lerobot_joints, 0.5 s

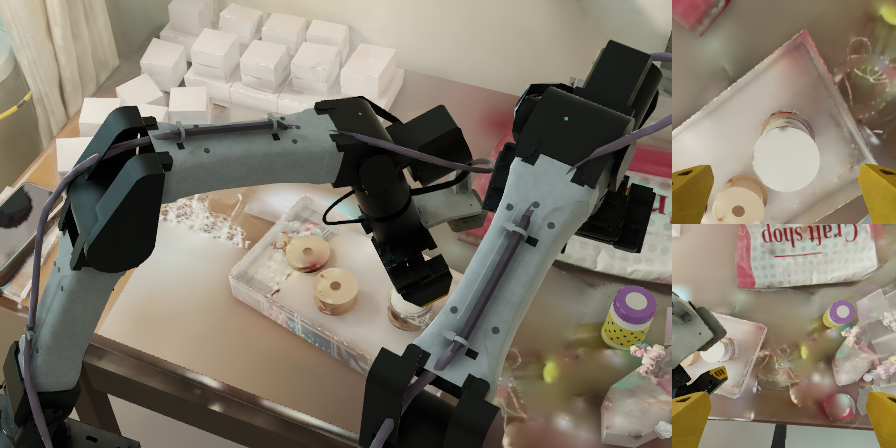R joints -12 78 98 -83 -7 -10, 283 -270 317, 49 2 -87, 0 -100 -2, 94. L joints -48 117 104 -58 1 2, 314 -117 131, 20 -24 -95, -77 -64 0, 86. Camera -385 -273 1052, 60 22 -77, 34 -94 0
{"right_j1.pos": -12.0, "right_j2.pos": 77.5, "right_j3.pos": 98.5, "right_j4.pos": -82.6, "right_j5.pos": -6.7, "right_j6.pos": -10.1, "right_grip.pos": 100, "left_j1.pos": -47.7, "left_j2.pos": 117.3, "left_j3.pos": 103.5, "left_j4.pos": -58.1, "left_j5.pos": 1.0, "left_j6.pos": 2.2, "left_grip.pos": 91}

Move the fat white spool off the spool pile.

{"right_j1.pos": -12.0, "right_j2.pos": 77.5, "right_j3.pos": 98.5, "right_j4.pos": -82.6, "right_j5.pos": -6.7, "right_j6.pos": -10.1, "right_grip.pos": 100, "left_j1.pos": -47.8, "left_j2.pos": 118.9, "left_j3.pos": 98.8, "left_j4.pos": -53.5, "left_j5.pos": 0.7, "left_j6.pos": 1.8, "left_grip.pos": 90}
